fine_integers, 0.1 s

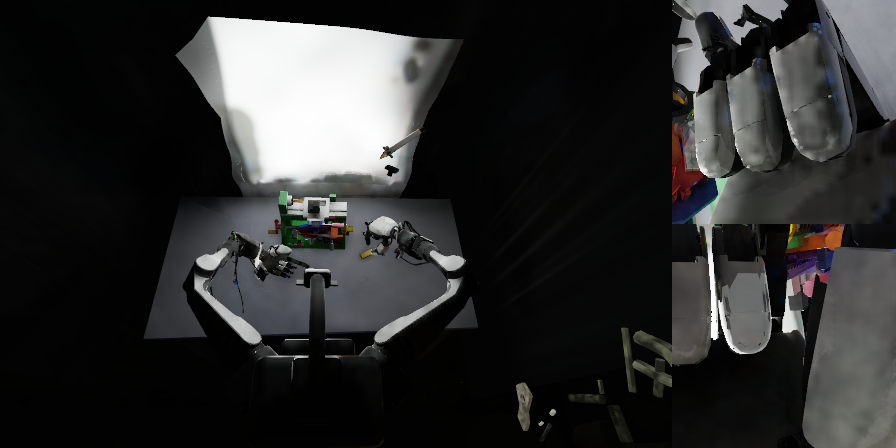R 453 -196 53, -36 68 -64, -88 -48 -1, 27, tips 39 101 69, 43 48 74, 26 76 4, 40 74 -8, 53 73 -26. L 360 85 131, 18 -85 49, -12 -51 -85, 88, tips 30 -133 73, 32 -18 78, 20 -73 12, 33 -72 -2, 47 -71 -16. Camera -172 -18 1301, 51 -3 -86, -1 -100 2
45305,-19586,5319,-21586,12771,10028,2724,3930,10118,6876,4272,4794,7367,2607,7573,425,3969,7368,-828,5300,7315,-2600,35989,8533,13124,3436,-15443,26962,8846,3017,-13253,7328,3162,-1796,7773,1995,-7271,1190,3328,-7176,-204,4727,-7119,-1552

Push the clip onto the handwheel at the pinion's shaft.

45349,-19651,5124,-21579,12792,10016,3311,3934,10070,6866,4271,4856,7347,2598,7572,415,3971,7368,-826,5299,7315,-2601,35990,8532,13111,3441,-15447,26960,9400,3032,-13187,7338,3181,-1864,7770,1994,-7270,1189,3328,-7176,-204,4727,-7119,-1552
